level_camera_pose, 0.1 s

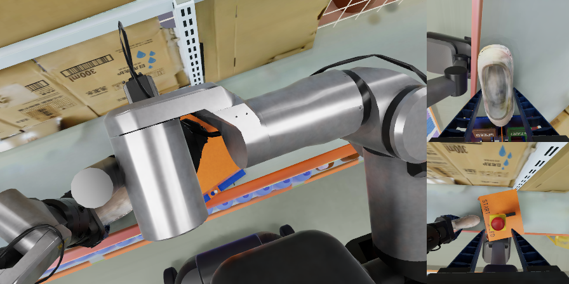R -75 581 102, -10 97 24, 91 -1 41, 59. L -267 811 -17, 3 100 3, -56 -1 83, 64. Camera 846, 0 98 19, 100 0 0
R481645276490597524591499541059 L433703246503600503444499583064

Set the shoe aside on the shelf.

R481645276490597524591499541060 L431704248502600502444500583023
